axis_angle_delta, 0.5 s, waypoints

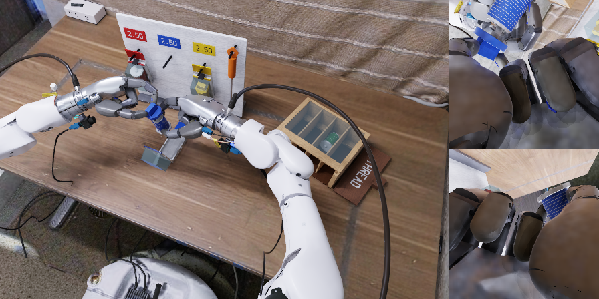R 531 -9 201, -35 77 -53, -87 -47 -10, 29, tips -14 -148 235, -11 -183 235, 4 -138 136, 28 -137 128, 37 -151 114. L 523 11 269, -18 -94 -28, 96 -23 18, 23, tips -53 152 220, -52 183 221, -24 140 125, -1 144 121, 16 150 113. Camera 84 -330 901, 52 18 -84, 33 -94 0

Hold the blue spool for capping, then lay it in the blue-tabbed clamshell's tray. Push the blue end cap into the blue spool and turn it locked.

right position: 0.0 -0.1 -0.4; rotation: -0.80 0.15 -0.58 3.0; gripper: 0.0; thumb: 0.0 0.0 0.0; index: 0.0 0.0 0.0; middle: 0.0 0.0 0.0
left position: -0.1 0.0 0.1; rotation: -0.40 -0.90 -0.17 1.1; gripper: 0.0; thumb: 0.0 0.0 0.0; index: 0.0 0.0 0.0; little: 0.0 0.0 0.0
